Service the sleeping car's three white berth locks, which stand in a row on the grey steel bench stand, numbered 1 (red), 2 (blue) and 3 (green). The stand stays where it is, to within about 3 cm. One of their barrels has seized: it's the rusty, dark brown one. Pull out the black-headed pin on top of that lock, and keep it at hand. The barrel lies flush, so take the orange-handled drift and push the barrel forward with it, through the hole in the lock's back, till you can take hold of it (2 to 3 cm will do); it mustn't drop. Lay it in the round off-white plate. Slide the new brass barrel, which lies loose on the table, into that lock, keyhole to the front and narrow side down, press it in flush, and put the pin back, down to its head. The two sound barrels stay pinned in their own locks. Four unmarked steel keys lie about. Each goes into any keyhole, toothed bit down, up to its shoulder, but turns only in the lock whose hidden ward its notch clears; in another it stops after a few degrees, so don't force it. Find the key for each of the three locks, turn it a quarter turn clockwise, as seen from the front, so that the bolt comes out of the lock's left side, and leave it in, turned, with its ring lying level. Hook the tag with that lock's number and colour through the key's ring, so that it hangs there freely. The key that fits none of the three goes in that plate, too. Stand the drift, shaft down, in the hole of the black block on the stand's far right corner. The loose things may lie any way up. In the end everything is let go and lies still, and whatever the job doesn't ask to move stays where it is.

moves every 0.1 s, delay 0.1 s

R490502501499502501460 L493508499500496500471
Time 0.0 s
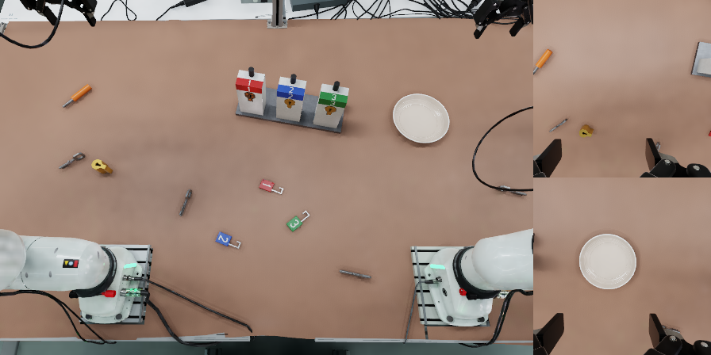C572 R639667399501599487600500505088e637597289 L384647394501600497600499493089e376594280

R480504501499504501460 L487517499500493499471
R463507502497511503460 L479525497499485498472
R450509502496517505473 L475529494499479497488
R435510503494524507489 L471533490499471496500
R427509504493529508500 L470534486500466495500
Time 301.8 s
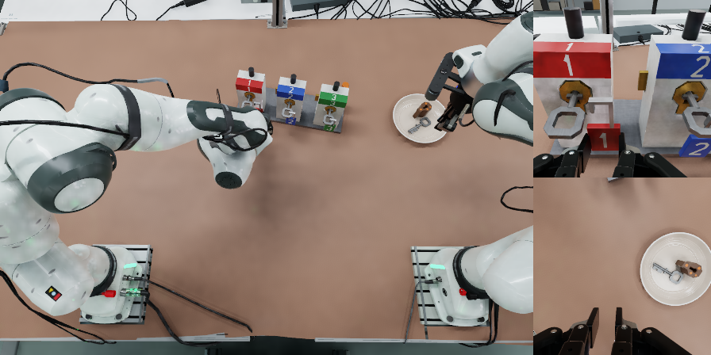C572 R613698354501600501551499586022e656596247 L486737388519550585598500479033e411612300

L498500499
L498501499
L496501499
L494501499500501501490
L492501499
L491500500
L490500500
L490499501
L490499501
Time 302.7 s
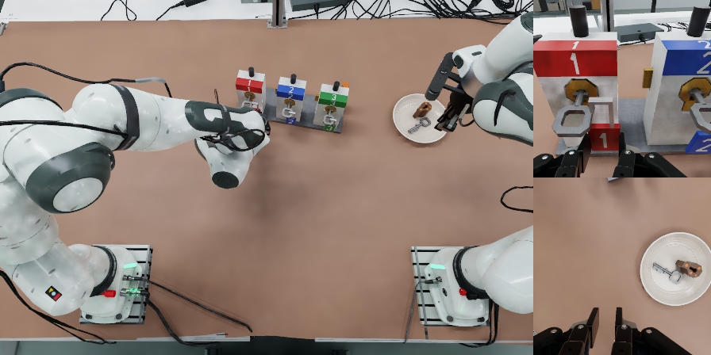C572 R613698354501600501551499586022e656596247 L484738389519550585597501478033e410611300

L490499501
L490500502
L489500502e489497505
L491500502e490498506
L493500501
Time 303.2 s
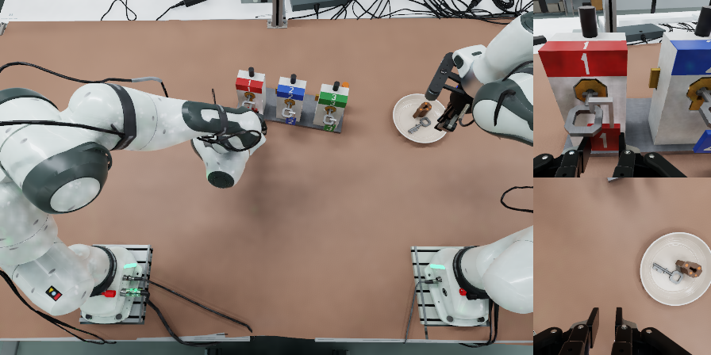C572 R613698354501600501551499586022e656596247 L481738389519550585597501477033e409611300

L496499501
L499499500
L500500499
L500501499
L499504500
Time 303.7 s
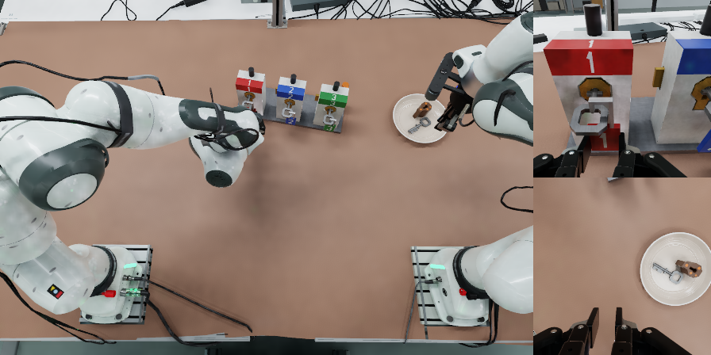C572 R613698354501600501551499586022e656596247 L480738389519550584597501477033e408610301

L498506501
L498507502
L500509502
L502510502e499507512
L503512502e499509514
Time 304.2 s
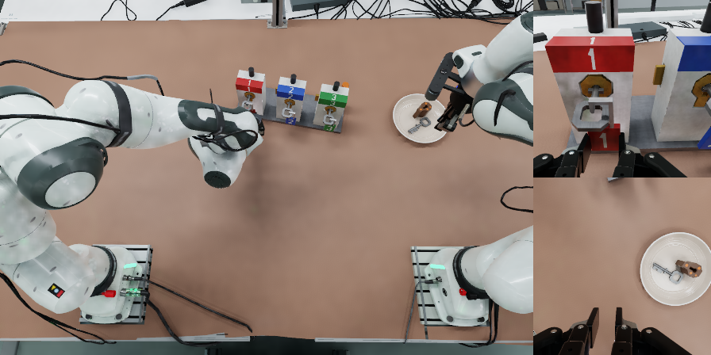C572 R613698354501600501551499586022e656596247 L480739389519550584597501477033e408610301

L503512502
L501512504
L501511504
L502510504
L503509504
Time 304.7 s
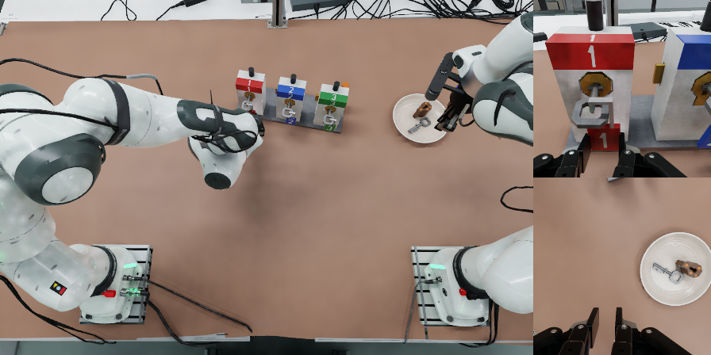C572 R613698354501600501551499586022e656596247 L480739388520550584597500477033e407611303

L503509504
L503509504
L503507504
L504504504
L504501504
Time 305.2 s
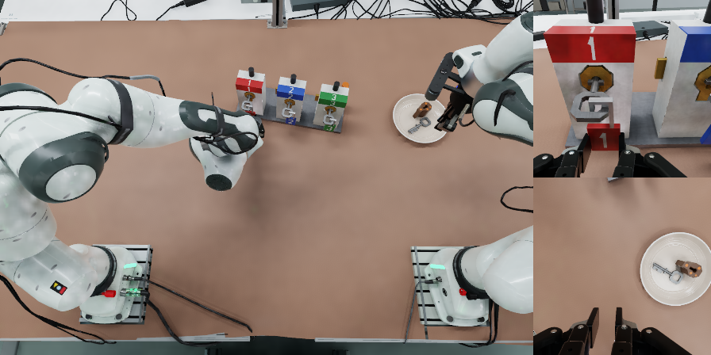C572 R613698354501600501551499586022e656596247 L480741388519550585598501478033e407612304

L503499503
L502499501
hold
hold
hold
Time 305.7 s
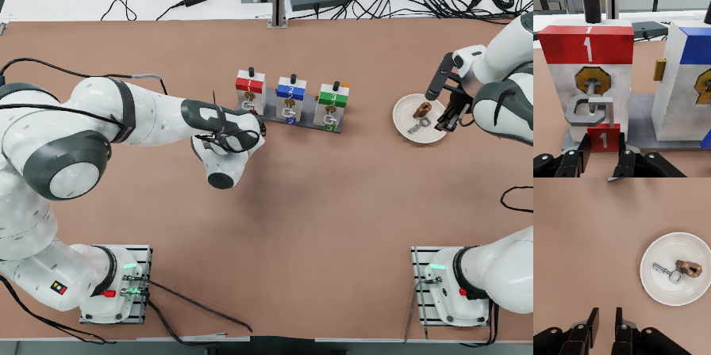C572 R613698354501600501551499586022e656596247 L481742389519550585598500478033e408613305

hold
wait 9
L499499499500500500517
L499499500500500500517
L498499500500500500517
L498499500500500500512
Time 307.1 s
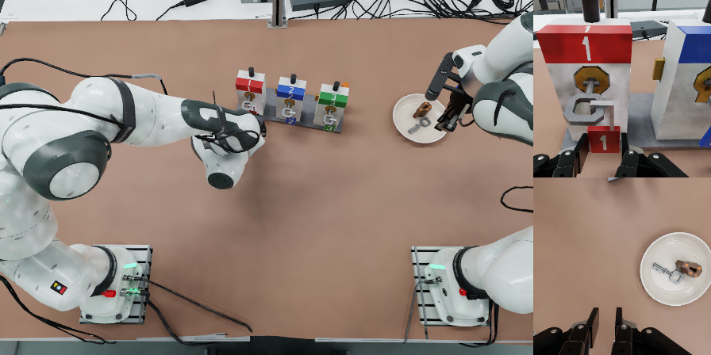C572 R613698354501600501551499586022e656596247 L481742389519550584598500478044e408613305

hold
hold
hold
hold
hold
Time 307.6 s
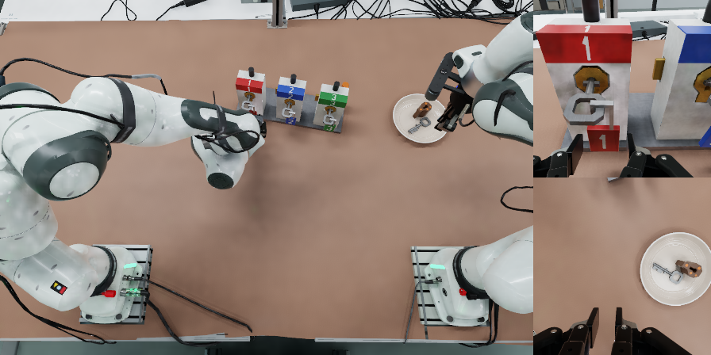C572 R613698354501600501551499586022e656596247 L481742389519550584597500478050e407613304

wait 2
L497494491
L496489483
L494482474
L493476467501499500500
L486469462501491506500
L479465460501483511500
L471462465499476518500
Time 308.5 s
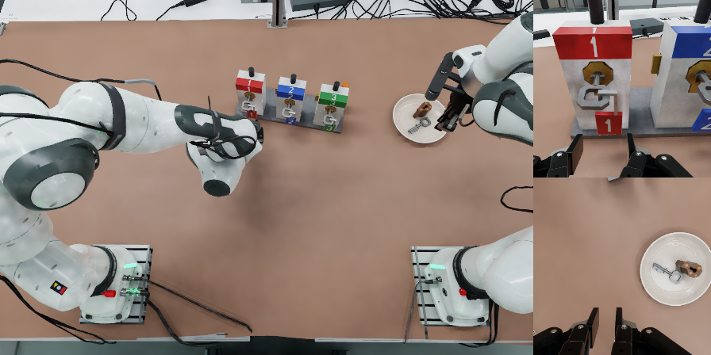C572 R613698354501600501551499586022e656596247 L478738381515552584598503480050e405608299

L465462469497473522500
L456464477491472523500
L449467483485472522500
L443469492478473518500
L440469498473475515500
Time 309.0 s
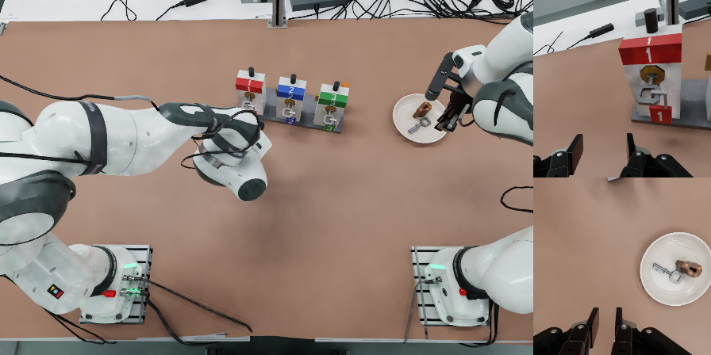C572 R613698354501600501551499586022e656596247 L462726372473557577595530511050e403602288

L436469504468478508500
L432469507464481503500
L430469509463485495500
L429469509463489489500
L435470508466494482500
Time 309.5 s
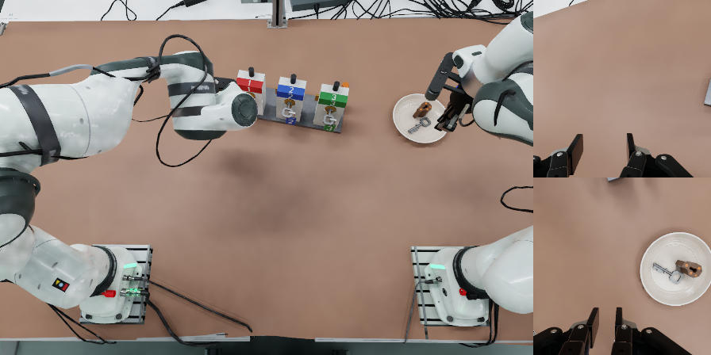C572 R613698354501600501551499586022e656596247 L436714376452578539587545518050e393597283

L442472507470498477500
L453476505476501475500
L461479502481503474500
L471484499486505475500
L477486497489506476500
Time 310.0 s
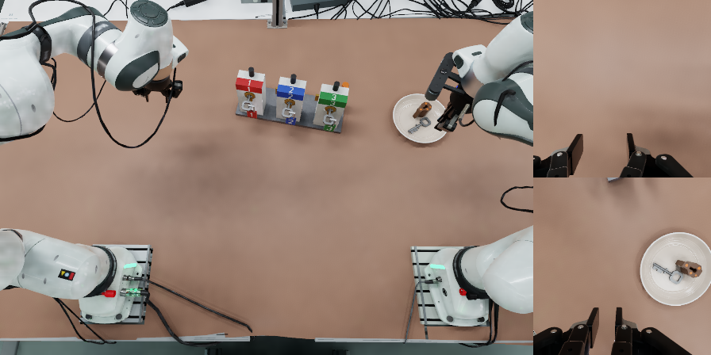C572 R613698354501600501551499586022e656596247 L411704382474596508596526507050e382593276

L481488496492506479500
L483488495495505481500
L487488494497504486500
L491489494498502489500
L500492493498501492500
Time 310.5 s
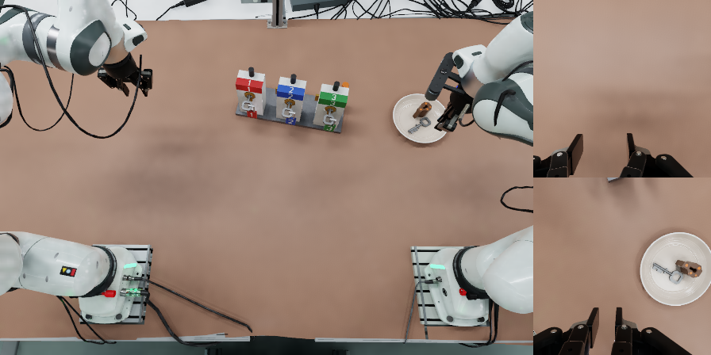C572 R613698354501600501551499586022e656596247 L398699383494600502600506500050e377593272

L507495492498501494500
L511498492498501495500
L512499492497501495500
L512500492497500495500
L513499492497500495500
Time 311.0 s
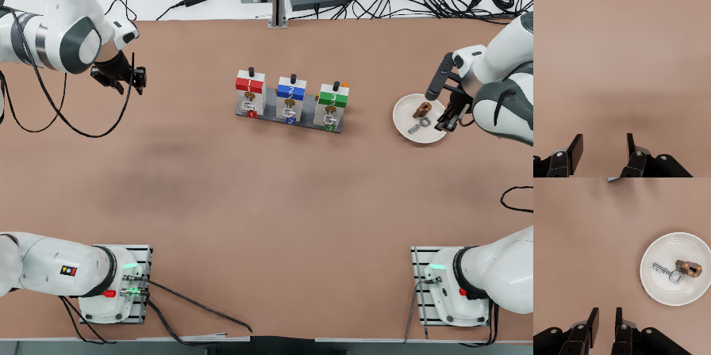C572 R613698354501600501551499586022e656596247 L397698383496600502600504499050e377592271

L510499493498500497500
L507499495
L505499496
L504499497
L503499498
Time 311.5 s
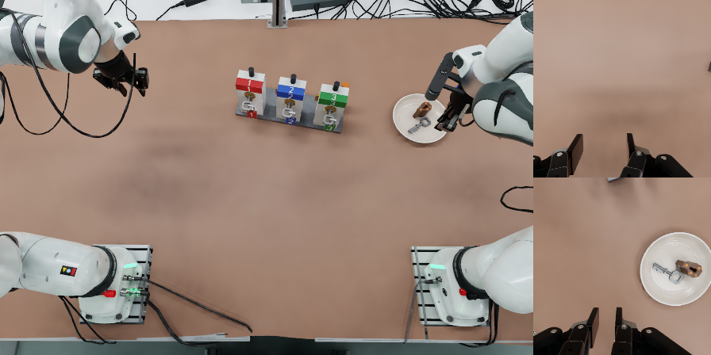C572 R613698354501600501551499586022e656596247 L399698382500600500600500499050e376592270

L501500499
hold
hold
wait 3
R500500500500500500540 L500500501500500500539
R500500500500500500540 L500500501500500500539
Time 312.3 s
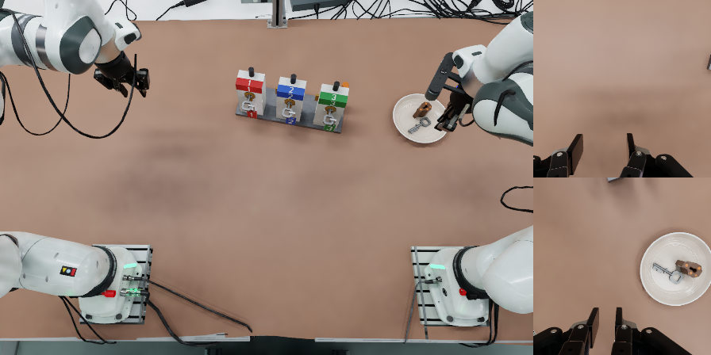C572 R613698354501600501551499586022e656596247 L399698381500600500600500499051e376592270

R500500500500500500540 L500500501500500500538
R500500500500500500540 L500500501500500500525
R500500500500500500540 L500500501500500500512
R500500500500500500528
R500500500500500500515
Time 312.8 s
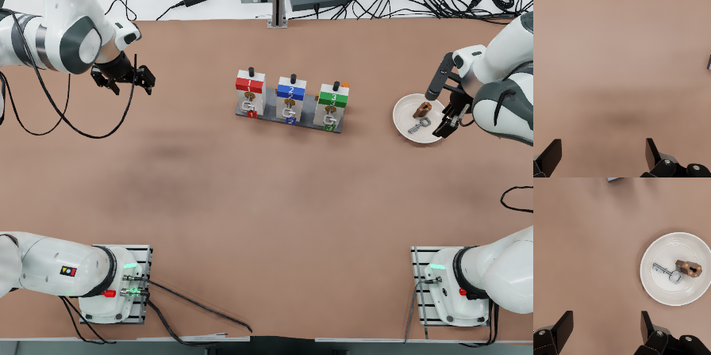C572 R613698354501600501551499586079e656596247 L399698381500600500600500499089e376592270

hold
hold
hold
hold
hold
